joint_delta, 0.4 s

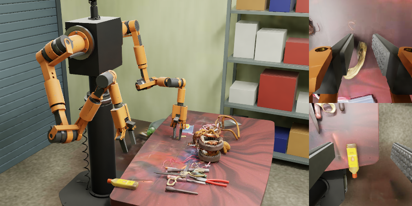R joints 122 -65 -83 -117 29 135 9, 370 -417 226, 25 -2 -97, -6 -100 0, 73. L joints -102 -89 132 -95 -17 97 53, 413 182 22, -3 -17 -98, -99 14 0, 27. Camera 938 -1681 939, -32 88 -34, 94 34 0

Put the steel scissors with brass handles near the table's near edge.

L498501498471496527493501
